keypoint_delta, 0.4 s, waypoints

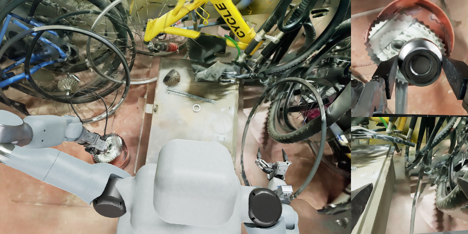R 429 1107 244, 8 31 95, 100 -1 -8, 101. L -347 1244 270, 18 98 -5, -32 1 -95, 52. Camera 1526, 1 94 33, 100 -1 0

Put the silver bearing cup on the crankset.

R500500500500500499500501499 L474534481503500511493501490
